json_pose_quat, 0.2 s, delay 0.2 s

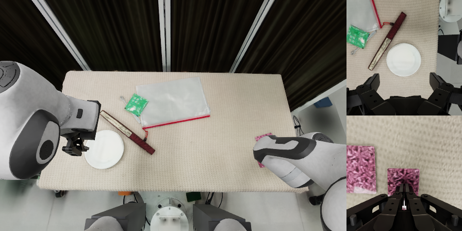R 316 -453 25, 1 -3 -100, -95 -31 -1, 1. L 337 249 317, 3 1 -100, -100 2 -3, 85. Camera 187 -7 874, 36 -1 -93, 2 -100 1
{"right": {"position": [0.316, -0.453, 0.025], "rotation": [0.006, 0.810, -0.586, 0.013], "gripper": 0.001}, "left": {"position": [0.337, 0.249, 0.317], "rotation": [0.014, -0.698, 0.716, -0.007], "gripper": 0.085}}

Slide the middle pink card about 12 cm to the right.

{"right": {"position": [0.359, -0.453, 0.046], "rotation": [0.002, 0.803, -0.596, 0.004], "gripper": 0.000}}
